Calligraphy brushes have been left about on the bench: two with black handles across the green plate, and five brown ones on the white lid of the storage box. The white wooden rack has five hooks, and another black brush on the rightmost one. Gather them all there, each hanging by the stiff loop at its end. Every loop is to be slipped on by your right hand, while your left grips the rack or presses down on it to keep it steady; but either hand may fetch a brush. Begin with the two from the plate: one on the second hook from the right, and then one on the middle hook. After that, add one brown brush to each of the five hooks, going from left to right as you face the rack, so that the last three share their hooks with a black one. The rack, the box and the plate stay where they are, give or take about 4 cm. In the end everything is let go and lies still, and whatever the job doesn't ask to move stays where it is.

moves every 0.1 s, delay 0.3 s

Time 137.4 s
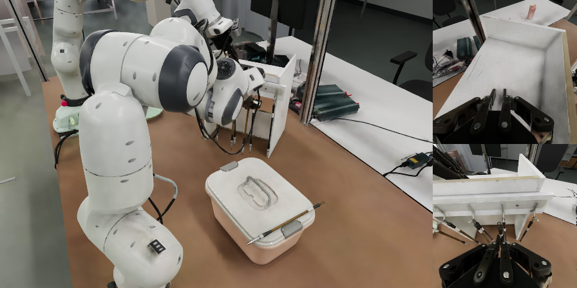C538 R533652497529571564590501457007e472555367 L527639551551586493488499401023e379562581

R499499494 L501537505
R499499494 L501537505
R499498495 L501537505
R499497496 L501537505
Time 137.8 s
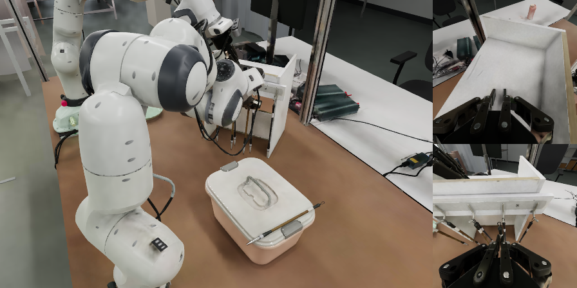C538 R533652496530570564590500457007e472555367 L527639551551586493488499401023e379562581

R499497497 L501537505
R499497498 L501537505
L501537505
L501537505
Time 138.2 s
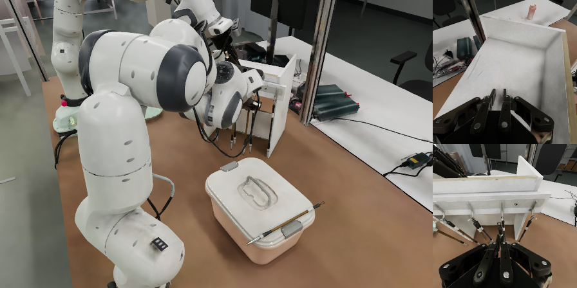C538 R533652495531570565590500457007e472555367 L527639551551586493488499401023e379562581

L501537505
L501537505
L501537505
L501537505
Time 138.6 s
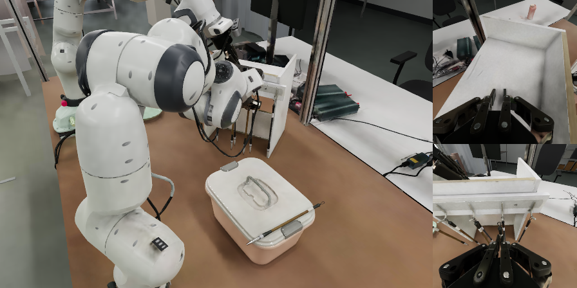C538 R533651495531570565590500457007e471554366 L527639551551586493488499401023e379562581

L501537505
L501537505
L501537505
L501537505
L501537505
L501537505
L501537505
L501537505
R503503504 L501537505
R506506507 L501537505
R508508510 L501537505
R511510513 L501537505
R512511514 L501537505
R511510514 L501537505
R510509514 L501537505
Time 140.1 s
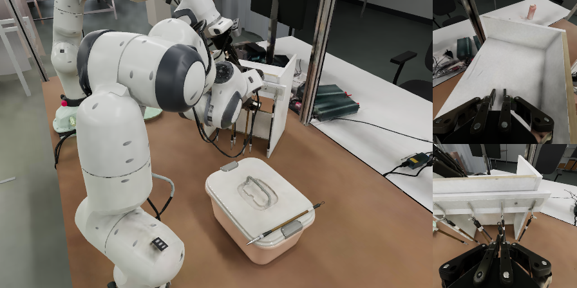C538 R533653496531570564590500456007e472555368 L527639551551586493488499401023e379562581

R509507514 L501537505
R507506514 L501537505
R507506513 L501537505
R506506513 L501537505
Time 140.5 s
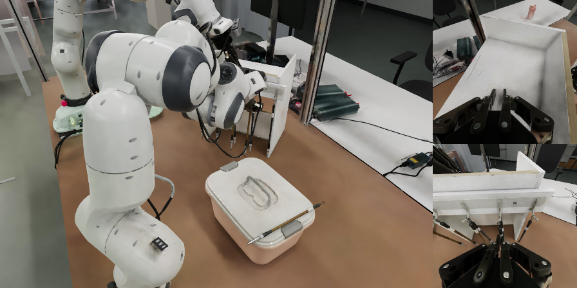C538 R535655497530571564590501456007e474556370 L527639551551586493488499401023e379562581

R507507513 L501537505
R507507513 L501537505
R507508514 L501537505
R506506512 L501537505
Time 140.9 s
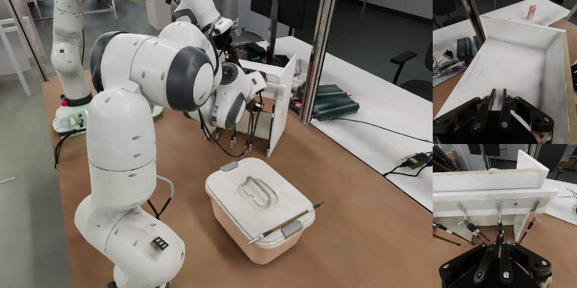C538 R536656499530571564590501456007e475557372 L527639551551586493488499401023e379562581

R505505510 L501537505
R505503509 L501537505
R504502508 L501537505
R504502507 L501537505
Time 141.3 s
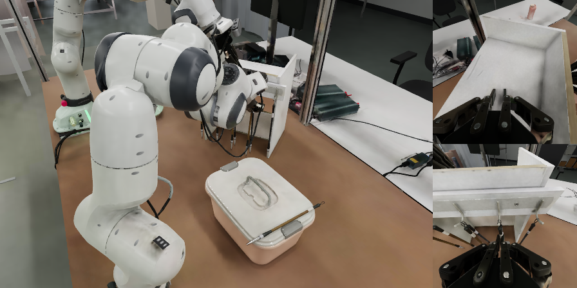C538 R537658501530571563590501456007e476558373 L527639551551586493488499401023e379562581

R504502507 L501537505
R503502506 L501537505
R503501505 L501537505
R502501503 L501537505
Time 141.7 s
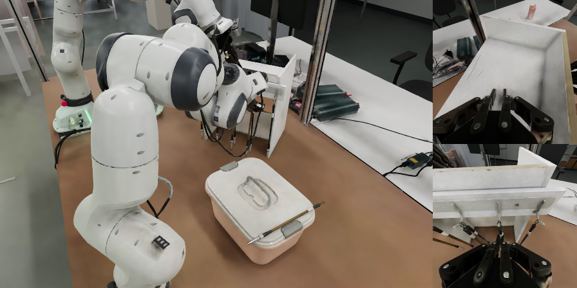C538 R537658501530571564590501456007e476558374 L527639551551586493488499401023e379562581

L501537505
L501537505
L501537505
L501537505
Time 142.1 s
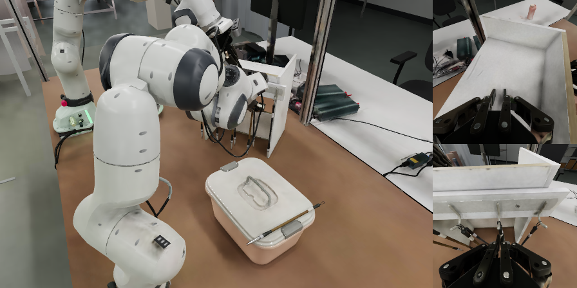C538 R538659503531570564590500456007e477559376 L527639551551586493488499401023e379562581

L501537505
L501537505
L501537505
L501537505
L501537505
L501537505
L501537505
L501537505
L501537505
L501537505
L501537505
L501537505
R499499498500500500514 L501537505
R499499498500500500509 L501537505
R499499498500500500509 L501537505
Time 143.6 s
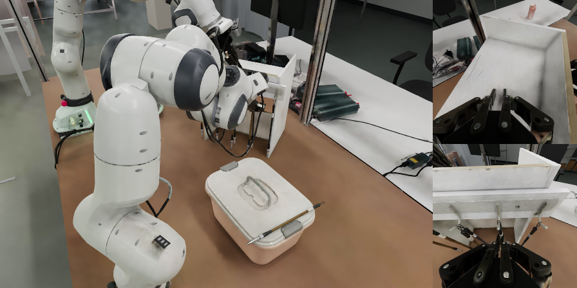C538 R538658503531570565590500457007e477559376 L527639551551586493488499401023e379562581

L501537505
R499501498 L501537505
R499501498 L501537505
R499501498 L501537505
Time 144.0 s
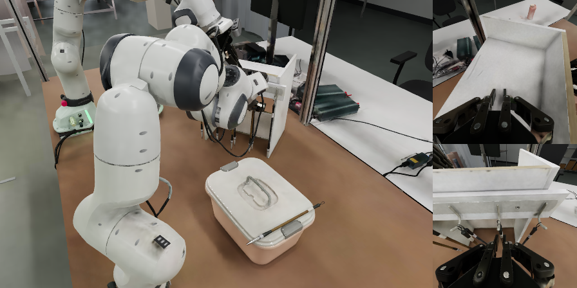C538 R538658503531570565590500457015e477559376 L527639551551586493488499401023e379562581

L501537505
L501537505
L501537505
R498499489498501502500 L501537505
R497499479496502504500 L501537505
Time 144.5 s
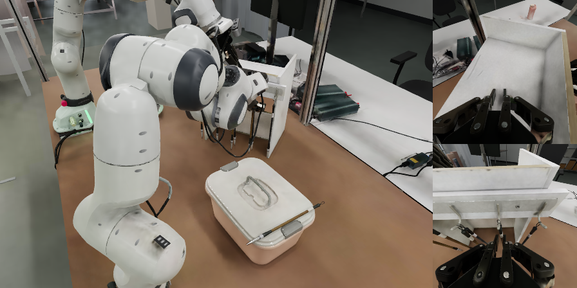C538 R538658503531570565590500457015e477559375 L527639551551586493488499401023e379562581

R500500465491505507500 L501537505
R504500454487507510500 L501537505
R504499460488507510500 L501537505
R505499459488508512500 L501537505
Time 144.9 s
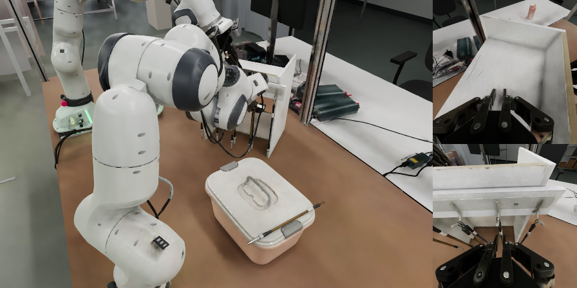C538 R538659499530572562590501456015e476558372 L527639551551586493488499401023e379562581

R506502457486508513500 L501537505
R505503465489507511500 L501537505
R508502465488507511500 L501537505
R510503463488508512500 L501537505
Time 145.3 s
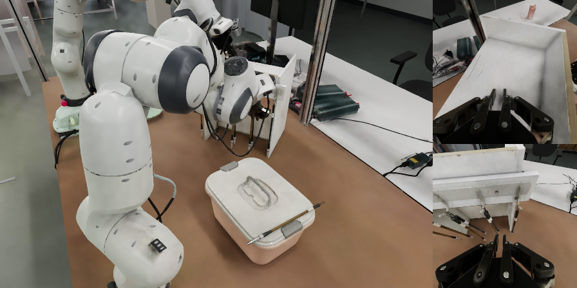C538 R540659485526583549586503449015e473554366 L527639551551586493488499401023e379562581

R510502469489507512500 L501537505
R513500468489508512500 L501537505
R514500466488508513500 L501537505
R513500470490508512500 L501537505
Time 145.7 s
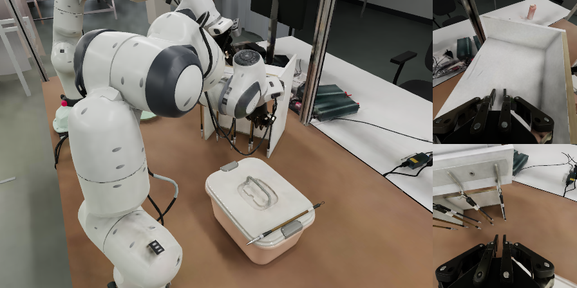C538 R543661473521591536582504444015e471553361 L527639551551586493488499401023e379562581

R514499469490509512500 L501537505
R514500467489509513500 L501537505
R513500469490508512500 L501537505
R515499468490509512500 L501537505
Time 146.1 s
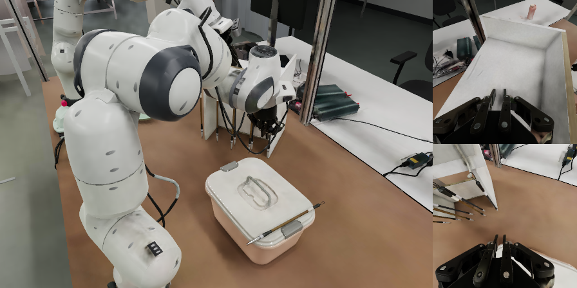C538 R547662461513596524578505438015e471552359 L527639551551586493488499401023e379562581

R516500467489509513500 L501537505
R516501468489508513500 L501537505
R518503468489508513500 L501537505
R520505468489508513500 L501537505
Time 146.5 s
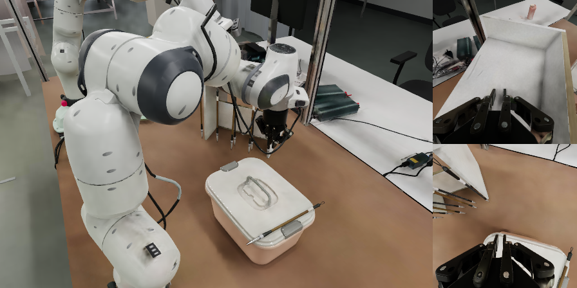C538 R550662448503599511573505432015e473552358 L527639551551586493488499401023e379562581

R521506468489508512500 L501537505
R522506467489507512500 L501537505
R523505465488507513500 L501537505
R523505464488506513500 L501537505
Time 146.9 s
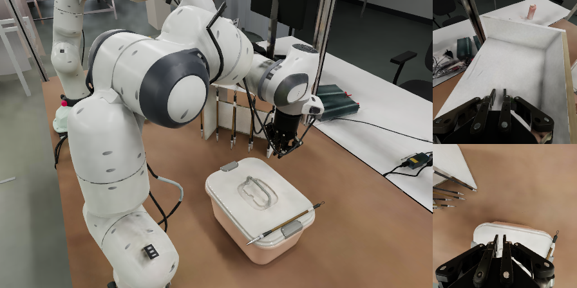C538 R553662434492600500567506426015e476553359 L527639551551586493488499401023e379562581

R524505463488506512500 L501537505
R525506463488505512500 L501537505
R524506463488505512500 L501537505
R524507462488505513500 L501537505
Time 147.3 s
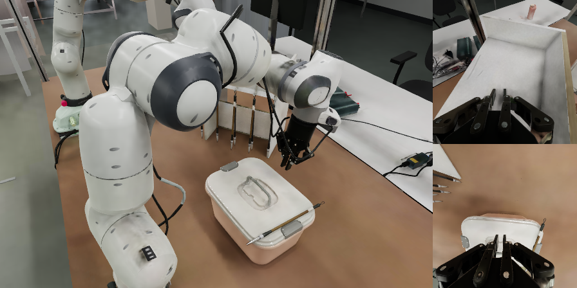C538 R558663419477597489560505420015e483556360 L527639551551586493488499401023e379562581

R524508463488505513500 L501537505
R524508466489504512500 L501537505
R521507476491503509500 L501537505
R519510483492502508500 L501537505
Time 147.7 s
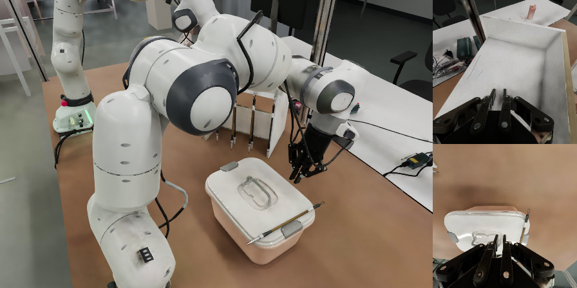C538 R561664407466592482556504417015e489558362 L527639551551586493488499401023e379562581

R516512487493502506500 L501537505
R515513489493501506500 L501537505
R514512491494501505500 L501537505
R513510492495501504500 L501537505
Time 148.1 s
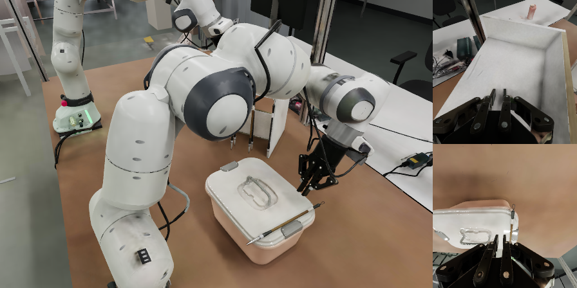C538 R564666399457587477552503415015e495562364 L527639551551586493488499401023e379562581

R513509494496501503500 L501537505
R512508494496501503500 L501537505
R512507495496501503500 L501537505
R512507495496500503500 L501537505
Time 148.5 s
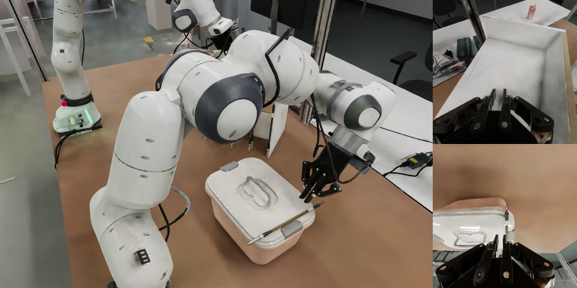C538 R565669395454585474551502414015e499565365 L527639551551586493488499401023e379562581

R512507496496500503500 L501537505
R511506498497500502500 L501537505
R510505500 L501537505
R509503501 L501537505
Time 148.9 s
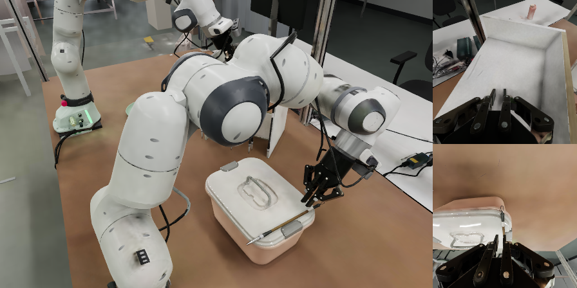C538 R566670393451583473550501414015e501566366 L527639551551586493488499401023e379562581

R509502501 L501537505
R509502502 L501537505
R508502501 L501537505
R508503501 L501537505
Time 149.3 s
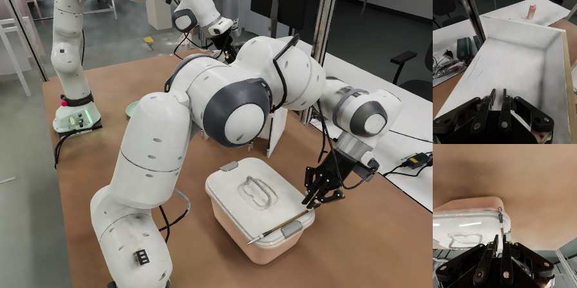C538 R566671393451583473550501414015e502567366 L527639551551586493488499401023e379562581

R506503501 L501537505
R504502501 L501537505
L501537505
L501537505
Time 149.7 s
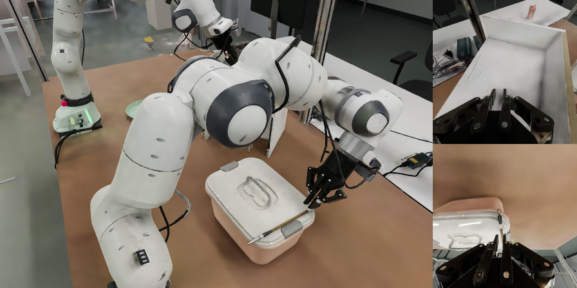C538 R568672393450582472550501414015e503568367 L527639551551586493488499401023e379562581

R499498500 L501537505
R498498500 L501537505
R498499500 L501537505
R498499500 L501537505
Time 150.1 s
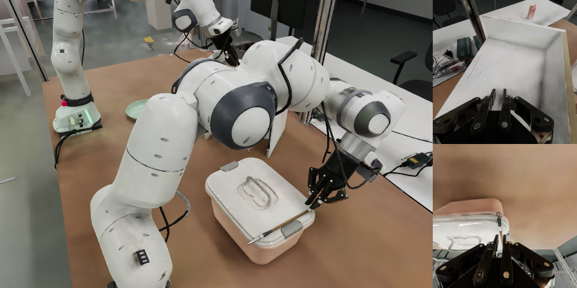C538 R569672393450582471550500414015e505569368 L527639551551586493488499401023e379562581

R498499500 L501537505
R498499500 L501537505
R498499500 L501537505
R498499499 L501537505
R498499499 L501537505
R498499499 L501537505
R498499499 L501537505
R498499499 L501537505
R498500499 L501537505
R498500499 L501537505
L501537505
L501537505
L501537505
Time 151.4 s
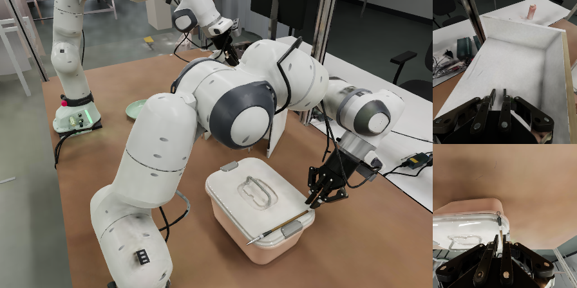C538 R569671393450582471551500414015e504569368 L527639551551586493488499401023e379562581

L501537505
L501537505
R503506503 L501537505
R504511504500499499500 L501537505
R504516504 L501537505
R505521504 L501537505
R505522504 L501537505
R506521503 L501537505
